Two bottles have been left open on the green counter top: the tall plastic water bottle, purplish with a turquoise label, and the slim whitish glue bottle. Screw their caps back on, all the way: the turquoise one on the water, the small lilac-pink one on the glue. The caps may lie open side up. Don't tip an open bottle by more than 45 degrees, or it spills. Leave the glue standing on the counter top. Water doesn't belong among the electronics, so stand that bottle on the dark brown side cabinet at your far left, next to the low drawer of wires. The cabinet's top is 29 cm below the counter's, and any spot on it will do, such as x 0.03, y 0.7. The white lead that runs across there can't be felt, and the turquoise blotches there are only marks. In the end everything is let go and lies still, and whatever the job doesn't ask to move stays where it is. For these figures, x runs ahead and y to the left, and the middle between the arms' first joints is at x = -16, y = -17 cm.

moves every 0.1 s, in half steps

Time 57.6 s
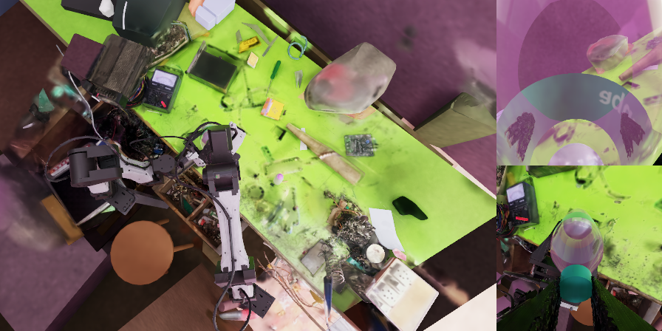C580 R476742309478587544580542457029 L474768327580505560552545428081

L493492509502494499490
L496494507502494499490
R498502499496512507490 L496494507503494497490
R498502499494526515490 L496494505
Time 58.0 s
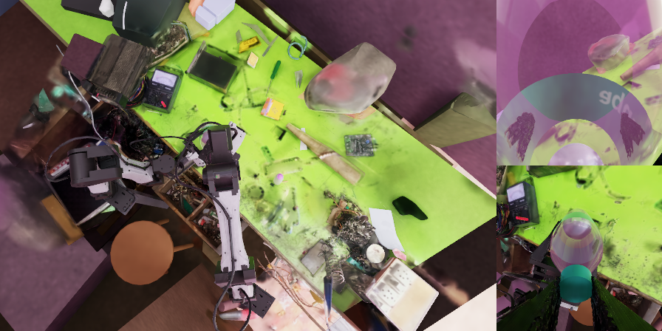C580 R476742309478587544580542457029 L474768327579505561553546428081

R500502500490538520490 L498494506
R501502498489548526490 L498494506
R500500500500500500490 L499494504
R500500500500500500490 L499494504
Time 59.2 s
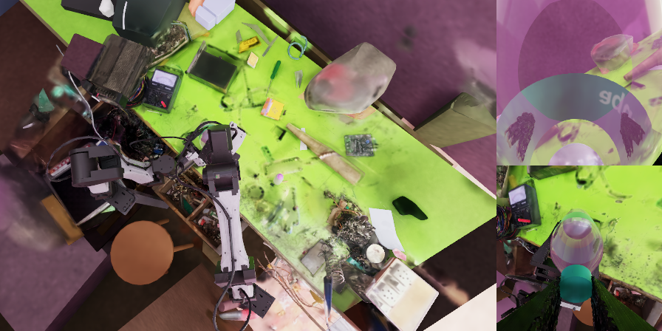C580 R476741309477587544579543456030 L473767327578504563554546430081

R501502498498502499525 L500496500
R501502498498502499522
L496518499498502508490
L496520499498502508490
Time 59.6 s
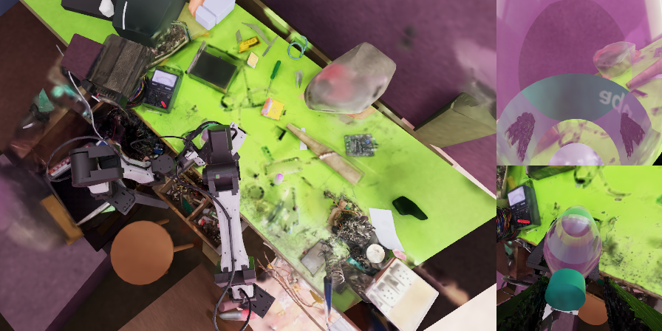C580 R476742309477587544577544454053 L474764327578500563556545431081

L497520497498502508490
R504488493 L497520497498502508490
R508474486 L497520497498502508490
R511454476 L497520497498502508490
R515436469 L497520497498500508490
R514426464 L496520499497500510490
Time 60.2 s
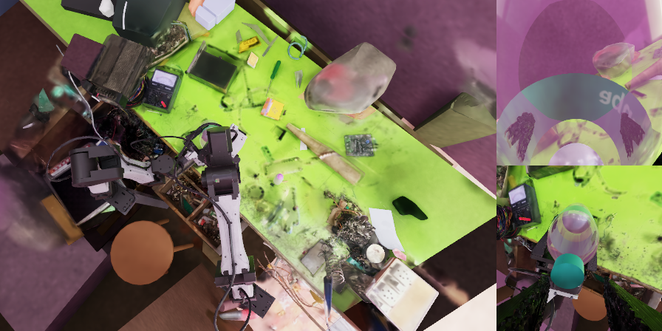C580 R477735305478587543577543453053 L474764327578500563556544430081

R516426463 L496520499497500510490
R516452473 L496518501499500510490
R513478483 L498516499500500508490
R509498490 L505492520496500505490
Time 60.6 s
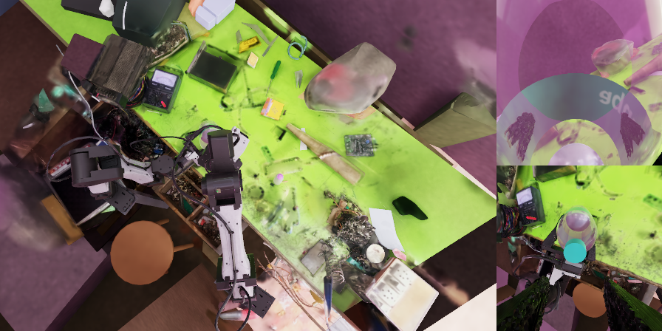C580 R478728302478587544577543454053 L474766327578501563556544430081

R504500499 L510466540491498502490
R505494504 L509438558488496497490
R505490505506498502500 L510408567486494490490
R502490507506498502500 L511400563487498488490
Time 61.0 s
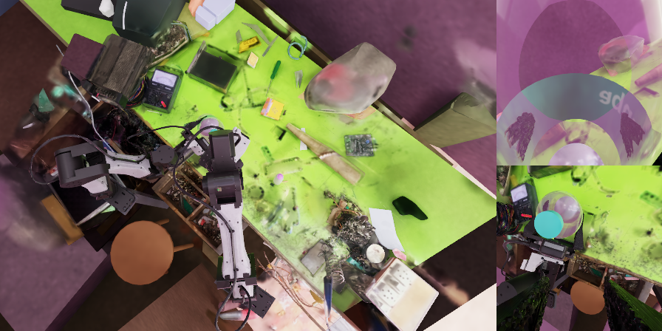C580 R479729301479588542578541453053 L473759336575505566558541430081

R498490506506498502500 L511428543488500492490
R496490505506498502500 L501438540487502496490
R495490505506498502500 L495440540486502498490
R496490505 L489420549485500494490
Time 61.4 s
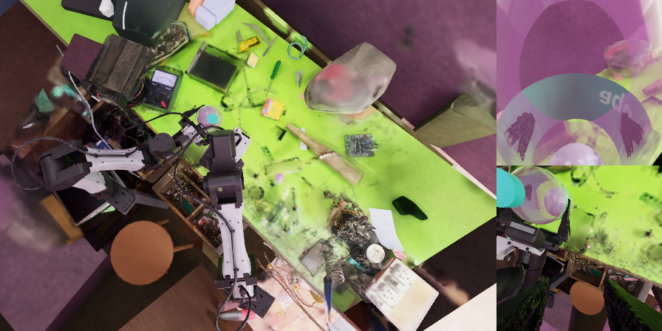C580 R479729301479588542578541453053 L472753342574510566560535428081

R496490505 L491416541491498489490
R498490506 L484408535491498487490
R497492503 L477412531488500490490
R498492501 L467406537488498490490
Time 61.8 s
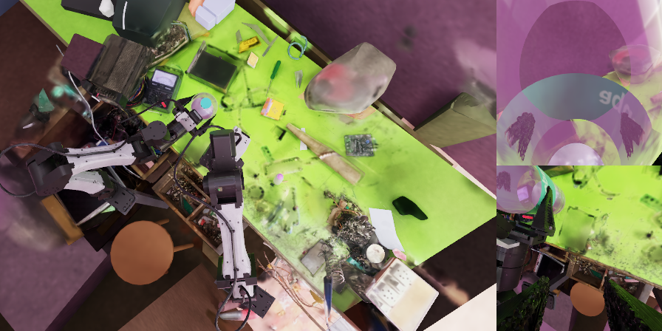C580 R479729301479588543578542454053 L468744348573512567562529427081

R498494499 L472408532491498489490
R499494498 L468406526491498487490
R499496498 L463412523491498489490
R499496496 L451408526488496490490
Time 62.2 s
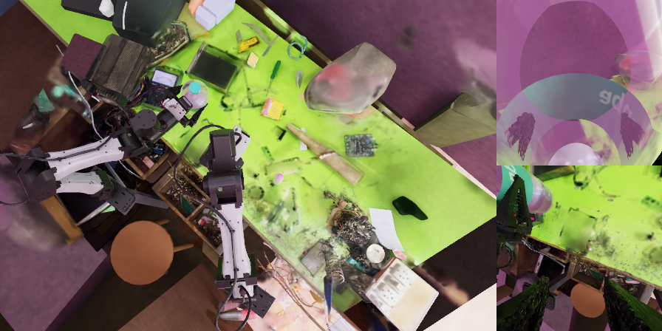C580 R479728302479588543578542454053 L462735353571514569565523428081

R499496496 L457414521493496490490
R499496496 L453410520493496488490
R499496496 L445414518493496488490
R499496496 L435412524491494489490
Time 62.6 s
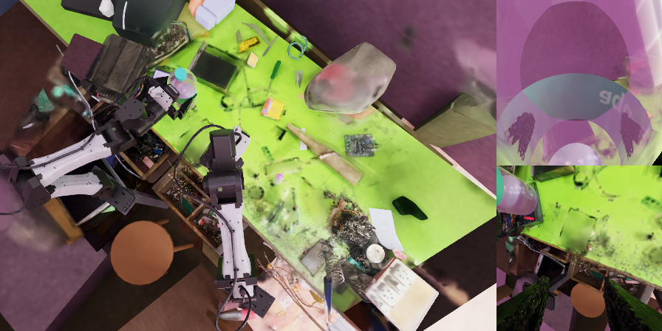C580 R479728302479588543578542454053 L454728357568517571569517430081

R499498496 L445416518495494488490
R499496498 L444414514496492486490
R499498498 L439420512496492486490
L426420519493490488490
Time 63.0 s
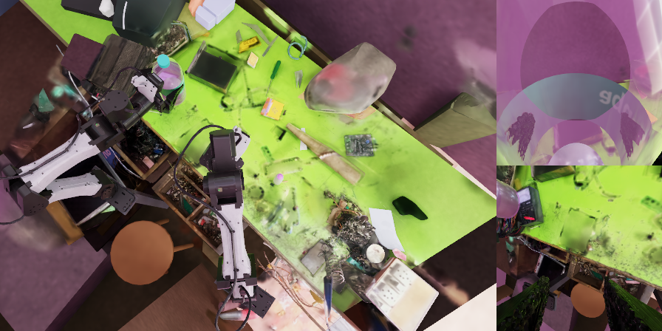C580 R479728302479587544578542454053 L445721360564519574573512433081

L436424515497490489490
L436420513497490487490
L435424511497488487490
L422426518497484487490
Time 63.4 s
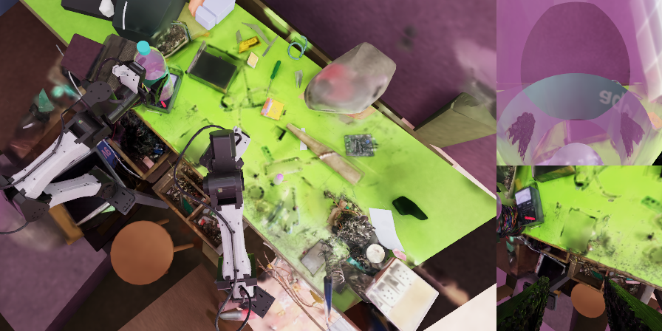C580 R479728302479587544578542454053 L435716364559521578579507439081

L434430513501486488490
L432430512501486488490
L430432514501486488490
L417430521501480488490
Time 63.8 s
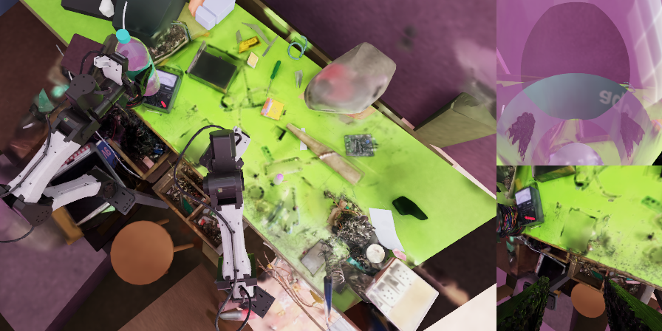C580 R479728302478587544578542454053 L423712368551522583585502447081

L432432514505484489490
L432434512505484489490
L430436514507484491490
L417436521507478491490
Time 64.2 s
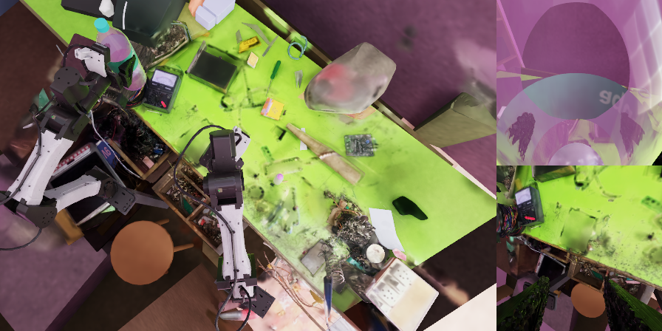C580 R479728302478587544578542454053 L412709372541523588591500458081

L434438515507482491490
L437442518508482492490
L433446523508482492490
L419450531506476493490
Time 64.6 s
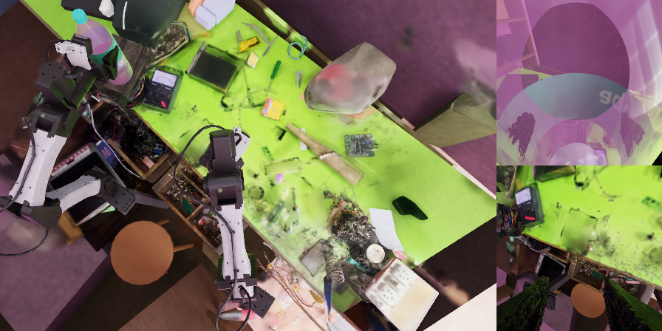C580 R479728302478587544578542454053 L402706375533522592594498467081

L434454527505480495490
L440458531505482495490
L437468534505482497490
L420472540505476497490
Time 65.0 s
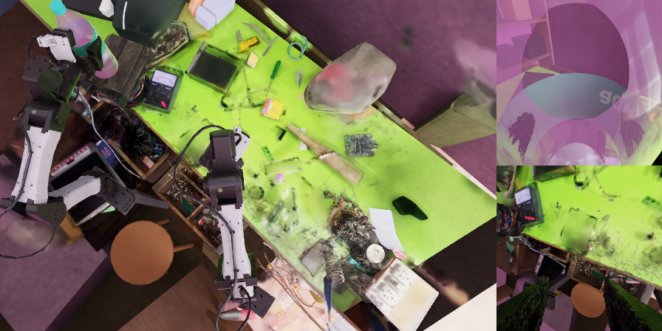C580 R479728302479587544578542454053 L388704380520522596598497481081

L437470534505480497490
L437466532507482498490
L431460533509480498490
L415462537511476499490
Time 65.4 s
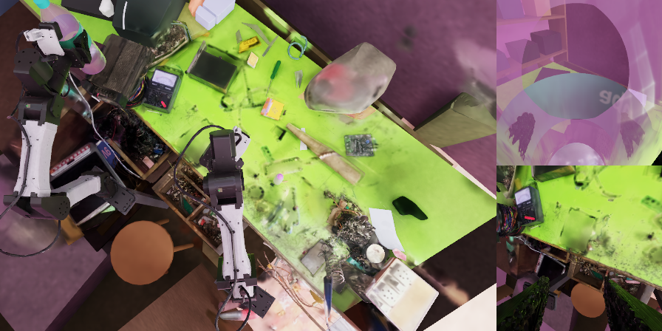C580 R479728302479587544578542454053 L377705384508524597600496492081

L431462531511480499490
L433462531513482499490
L428456534515480500490
L411452536516476500490
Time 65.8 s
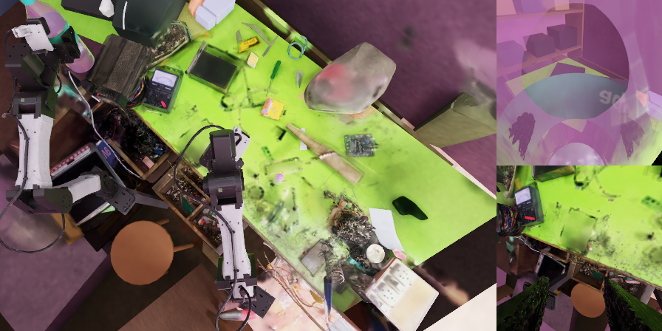C580 R479728302479587544578542454053 L366708388498527596600496503081

L427448532518482501490
L427450530518482501490
L425450531520482503490
L414450534520478503490
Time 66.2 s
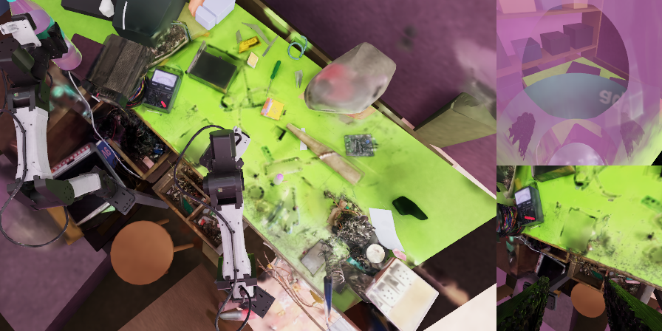C580 R479728302479587544578542454053 L354710391487527595599496514081

L427450530520482503490
L425452529520482503490
L422454528519482505490
L407456530521480506490
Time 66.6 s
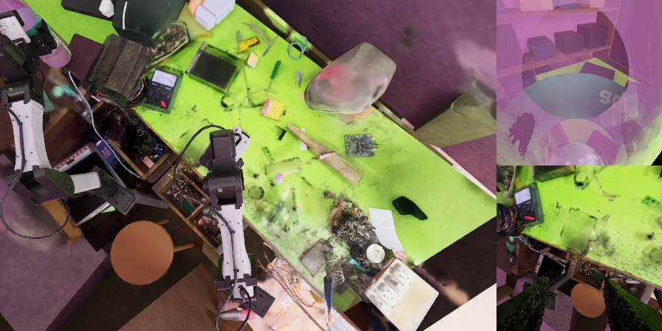C580 R479728302479587544578542454053 L345712393480528594598496522081

L422454526519482505490
L422460526519484505490
L422460526519484507490
L410462527521482508490
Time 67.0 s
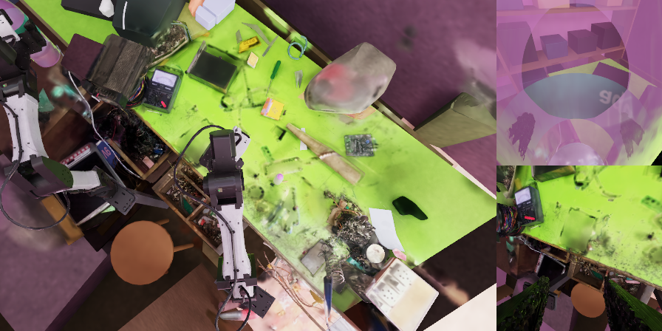C580 R479728302479587544578542454053 L331716396471528591595496532081

L423460524521484508490
L425468525519486507490
L422470526520486510490
L413476528518484509490
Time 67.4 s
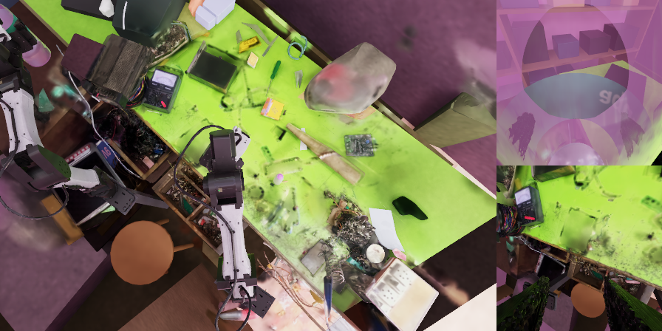C580 R479728302479587544578542454053 L321720398464527589592496539081

L423476524518486509490
L435478524516488509490
L445470520518490509490
L449468519518492509490
